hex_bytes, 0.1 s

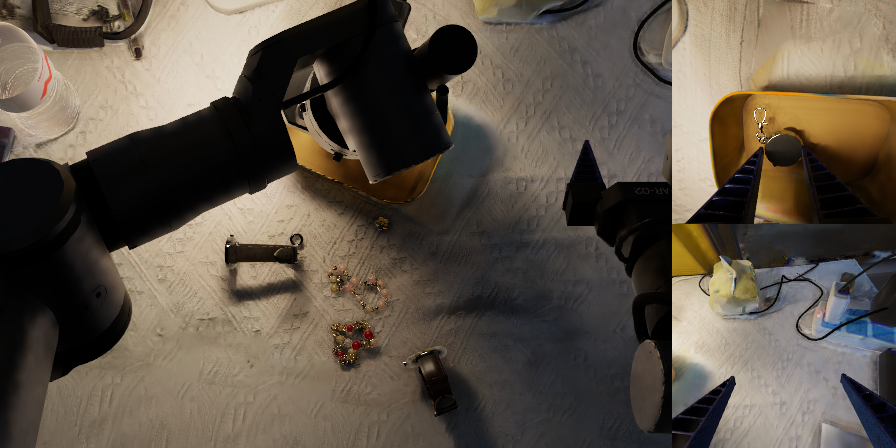R 283 921 218, 0 58 81, 100 0 0, 103. L 0 982 252, -9 98 18, 93 15 -35, 40. Camera 1011, 0 99 16, 100 0 0

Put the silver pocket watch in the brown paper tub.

8008008008008008000007F480580C7FB7ED8007C9
